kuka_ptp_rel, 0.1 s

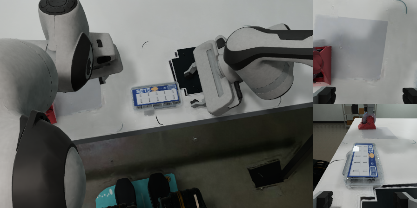R joints -42 68 49 -102 10 147 -65, 631 -118 27, 2 78 -63, 100 -3 0, 77. L joints -4 38 -5 -103 5 142 28, 650 155 99, 2 0 -100, 10 -100 0, 78. Camera 122 71 905, 48 -9 -87, -18 -98 0

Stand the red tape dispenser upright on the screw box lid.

R: GRIP(78.0)
L: PTP_REL {A1 0.82, A2 -0.08, A3 0.17, A4 -0.13, A5 -0.07, A6 0.04, A7 0.49}
L: GRIP(77.5)
